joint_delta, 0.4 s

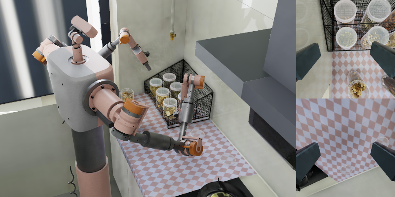R joints 147 -82 -118 -86 37 132 -96, 443 -228 203, 1 -1 -100, 74 67 0, 78. L joints -125 -80 117 -109 -20 107 -19, 599 317 272, 47 -13 -88, -28 -96 -1, 78. Camera -549 -1267 1354, 49 67 -56, 81 -59 0

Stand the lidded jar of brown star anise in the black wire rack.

R500500500500500500500501 L502500499494500503500500
